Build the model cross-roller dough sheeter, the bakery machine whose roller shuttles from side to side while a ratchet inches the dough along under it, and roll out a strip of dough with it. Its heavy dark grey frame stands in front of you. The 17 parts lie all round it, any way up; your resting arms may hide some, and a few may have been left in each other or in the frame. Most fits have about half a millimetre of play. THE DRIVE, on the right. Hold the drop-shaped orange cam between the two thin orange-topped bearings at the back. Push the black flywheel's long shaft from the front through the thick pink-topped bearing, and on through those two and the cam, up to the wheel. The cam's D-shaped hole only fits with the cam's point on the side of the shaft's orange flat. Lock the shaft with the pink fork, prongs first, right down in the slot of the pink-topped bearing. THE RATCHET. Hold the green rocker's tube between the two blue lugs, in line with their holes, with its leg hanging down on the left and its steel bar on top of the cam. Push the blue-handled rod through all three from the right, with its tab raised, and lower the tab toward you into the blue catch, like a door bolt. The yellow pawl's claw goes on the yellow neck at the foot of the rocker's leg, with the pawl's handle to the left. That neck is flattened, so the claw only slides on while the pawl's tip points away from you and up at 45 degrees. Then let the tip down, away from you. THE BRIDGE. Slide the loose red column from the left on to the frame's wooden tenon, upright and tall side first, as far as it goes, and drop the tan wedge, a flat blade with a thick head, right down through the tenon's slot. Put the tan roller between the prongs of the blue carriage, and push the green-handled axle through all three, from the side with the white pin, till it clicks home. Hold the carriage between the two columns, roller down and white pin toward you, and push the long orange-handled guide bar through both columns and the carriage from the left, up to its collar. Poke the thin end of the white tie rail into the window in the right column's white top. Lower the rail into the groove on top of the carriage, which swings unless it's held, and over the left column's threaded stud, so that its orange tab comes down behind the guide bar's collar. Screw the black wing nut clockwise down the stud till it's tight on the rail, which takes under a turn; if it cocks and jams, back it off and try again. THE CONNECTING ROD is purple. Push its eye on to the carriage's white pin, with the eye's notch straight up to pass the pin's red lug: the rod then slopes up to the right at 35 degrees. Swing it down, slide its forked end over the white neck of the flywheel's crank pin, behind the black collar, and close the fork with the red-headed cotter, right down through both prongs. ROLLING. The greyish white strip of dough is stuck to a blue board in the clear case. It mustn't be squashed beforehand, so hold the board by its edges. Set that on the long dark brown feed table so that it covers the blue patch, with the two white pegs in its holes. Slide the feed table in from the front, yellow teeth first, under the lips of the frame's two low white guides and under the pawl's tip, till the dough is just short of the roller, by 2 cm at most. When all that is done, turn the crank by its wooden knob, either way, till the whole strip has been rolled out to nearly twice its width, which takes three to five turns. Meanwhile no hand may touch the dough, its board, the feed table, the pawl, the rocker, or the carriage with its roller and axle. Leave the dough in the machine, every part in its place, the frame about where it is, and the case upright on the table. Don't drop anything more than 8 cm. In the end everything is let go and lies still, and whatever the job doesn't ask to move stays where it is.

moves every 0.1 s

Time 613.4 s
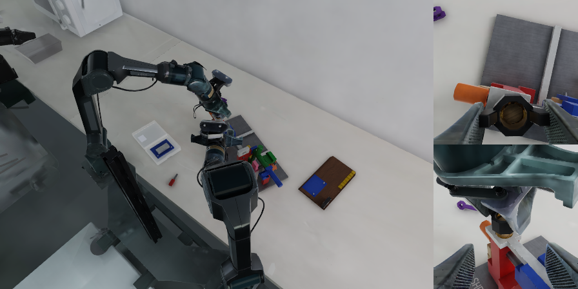C554 R506690405507527596600499493059 L507694423530592526569498428049

L499503500
hold
hold
hold
L500499499501500500514
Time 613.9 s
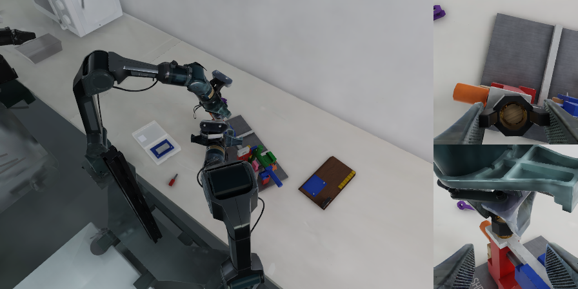C554 R506690405507527596600499493059 L507694423530592526569498428049

L500498499501500500514
L500498499500500500512
L501498498
L501498498
L501498498
L501498498
L501498498
L501498498
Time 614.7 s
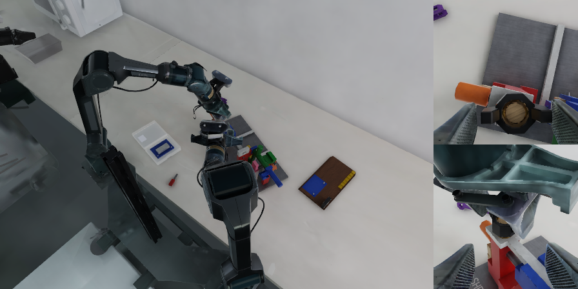C554 R506690405507527596600499493059 L506694423529592526570499428062

L501498499
L501498499
L501498500
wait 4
L496488497
L492476493
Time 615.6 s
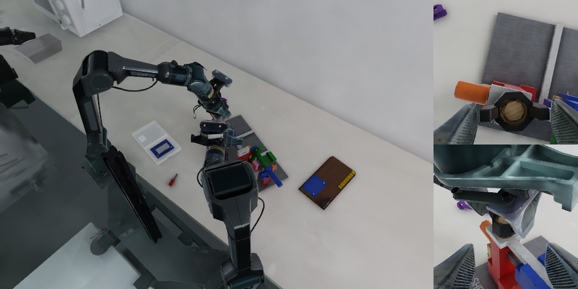C554 R506690405507527596600499493059 L506693422529592526569499428062

L488468491500499500500
L487467491499497500500
L488480495495490499500
L490493499492484499500
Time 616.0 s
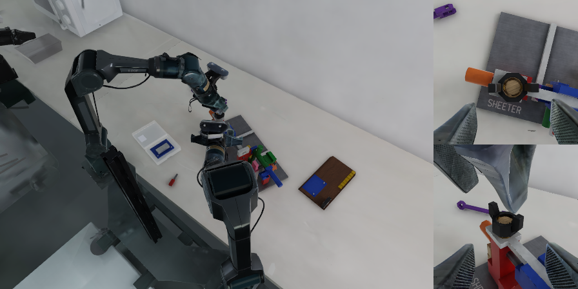C554 R506690405507527596600499493059 L503684420528593525573497431062

L493500501493486499500
L495501503493483497500
L496501504492481496500
L497501505494484497500
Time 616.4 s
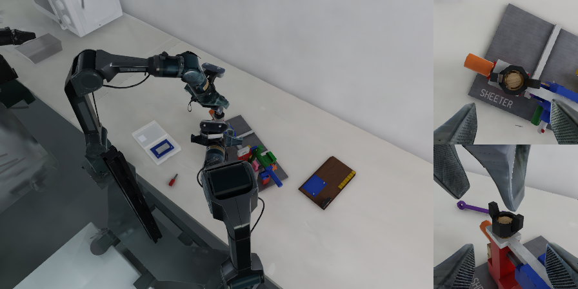C554 R506690405507527596600499493059 L502684419527594523583490445062

L497501504496490498500
L498500503499495499500
L499500503499497500500
L499500503
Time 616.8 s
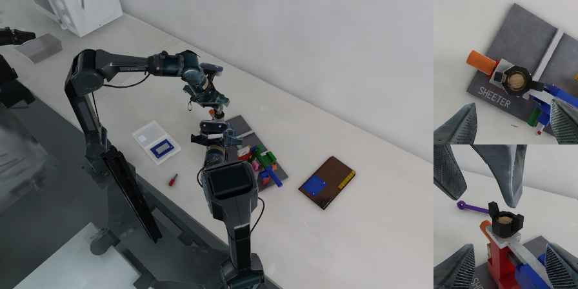C554 R506690405507527596600499493059 L501684419526594522585488449062

L499500503
L499501503
L499501502
hold
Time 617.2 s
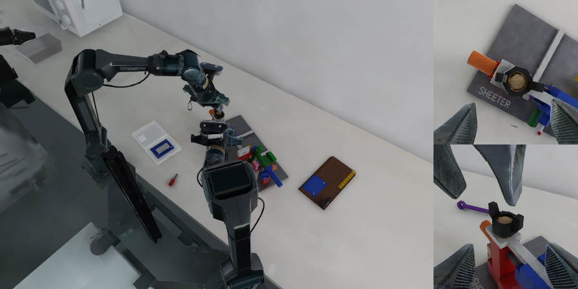C554 R506690405507527596600499493059 L501684420526594522586488450062

hold
hold
hold
L500499500497493498476
L500498500494485496476
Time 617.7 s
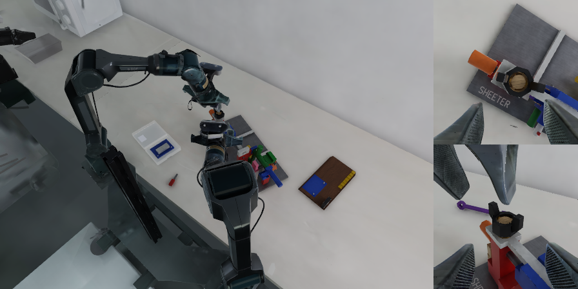C554 R506690405507527596600499493059 L501684420526594522588486454045

L502496500491480495487
L503495500490478495500
L504496500489477496500
L504499500489477497500
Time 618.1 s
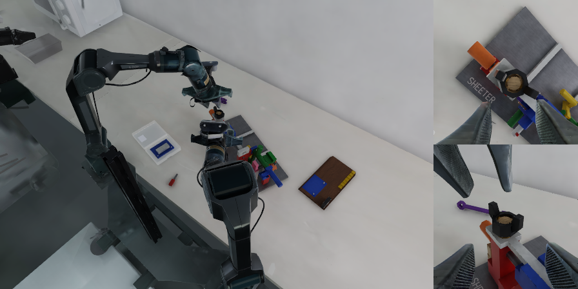C554 R506690405507527596600499493059 L502682420526595518595478479038

L505503501489477499500
L506506501488478500500
L506510502489480501500
L505511502490482502500
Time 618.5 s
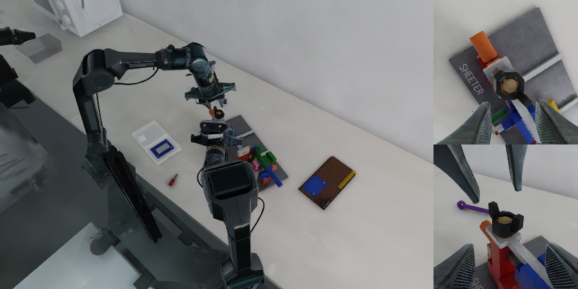C554 R506690405507527596600499493059 L504684421523597513597476506038

L504511502491485503500
L502507501494491502500
L502506501496493502500
L502507501496494502500
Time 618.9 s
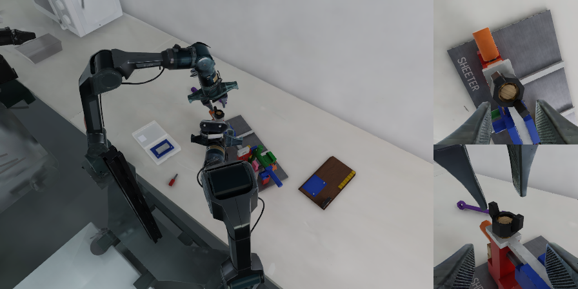C554 R506690405507527596600499493059 L505686422520598509596479519038

L502508502496493502500
L502509501495493502500
L501507501497495502500
L500504500498497501500
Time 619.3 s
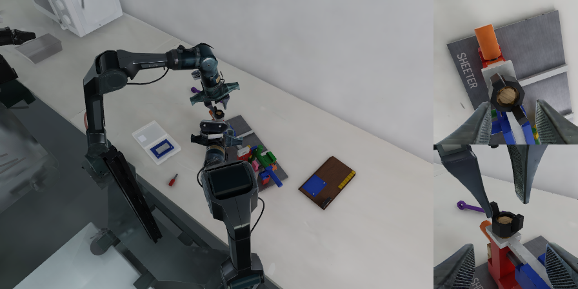C554 R506690405507527596600499493059 L506689422518598507595481526038

hold
hold
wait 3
L499504500
L499508501499500501500
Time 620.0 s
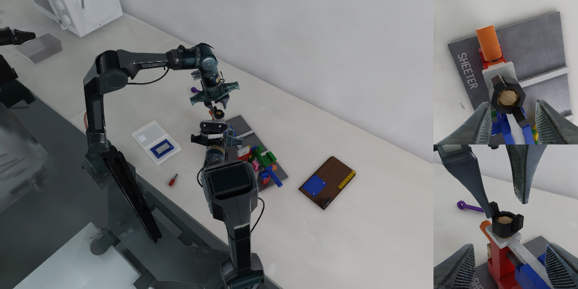C554 R506690405507527596600499493059 L506689422517598506594482527038

L499511501
L500513500
L501512500
L502509501
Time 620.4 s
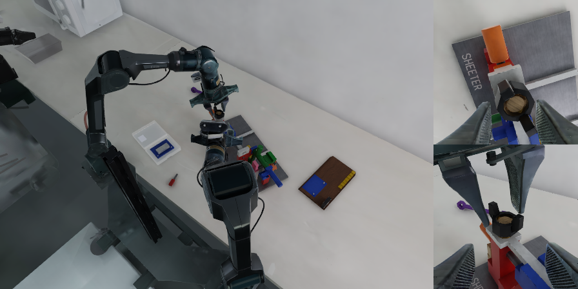C554 R506690405507527596600499493059 L505692422515599505595484528038

L503508501
L503509501
L503510501
L503508501
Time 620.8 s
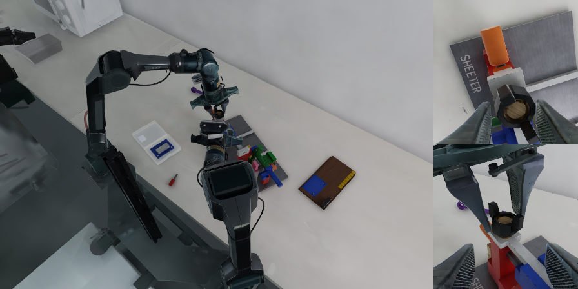C554 R506690405507527596600499493059 L506694422515599505595484528038

L503505501
L502503501504518501500
L502502501507534501500
L502502501509547502500
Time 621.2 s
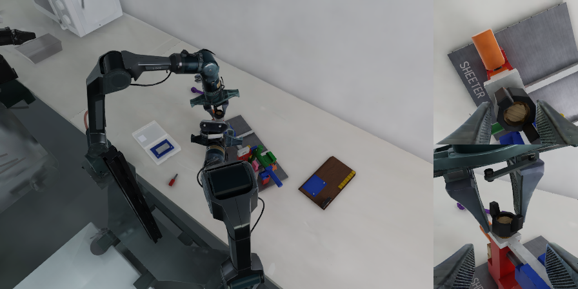C554 R506690405507527596600499493059 L506695422515599505599485508038

L501501501510551503500
L501501501510552503500
L501502500510553503500
L501502500510553503500
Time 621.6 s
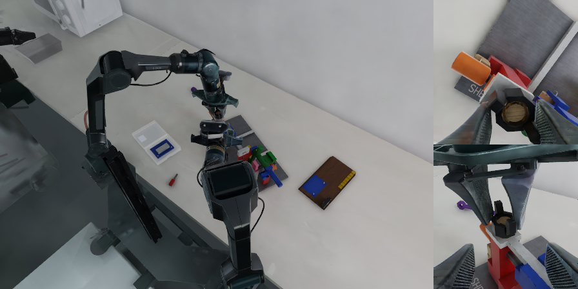C554 R506690405507527596600499493059 L506695423515599505587489452038

L500502500510553503500
L500502500510553503500
L500502500511553503500
L500502500511553503500
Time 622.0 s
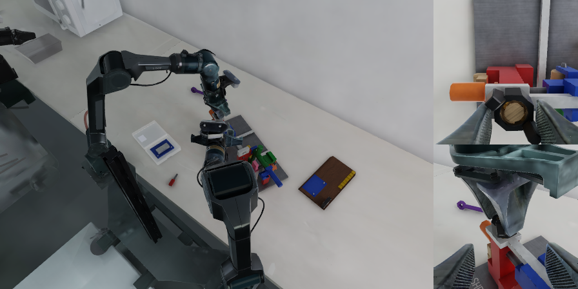C554 R506690405507527596600499493059 L506695422515599505546497411038

L500502501511552503500
L501500501511553503500
L501500501511553503500
L500500501511553503500
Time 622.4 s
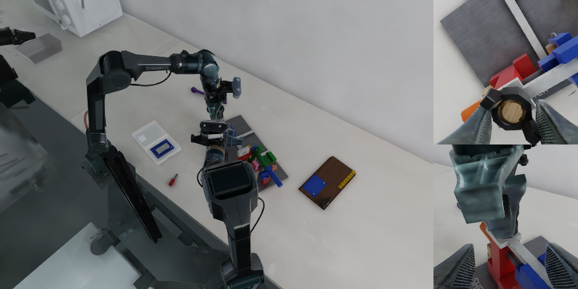C554 R506690405507527596600499493059 L506695422515599505490507401038

L500500501511553503500
L501500501511553503500
L501500501511553503500
L500500501511553503500
